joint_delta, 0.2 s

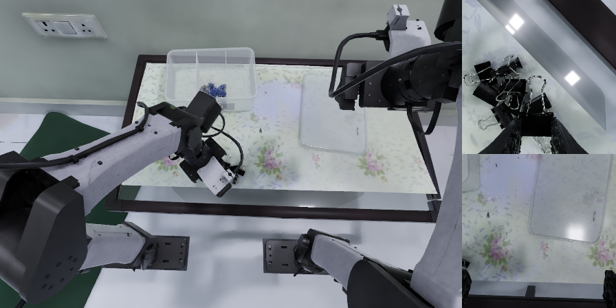R joints -14 77 98 -85 -7 -13, 271 -246 307, 45 2 -89, 0 -100 -2, 94. L joints -28 86 50 -50 19 109, 197 33 59, -10 -32 -94, -67 72 -17, 23. Camera 6 -13 662, 38 1 -93, 3 -100 0

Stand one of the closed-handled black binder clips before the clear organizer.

L498484507483503497494
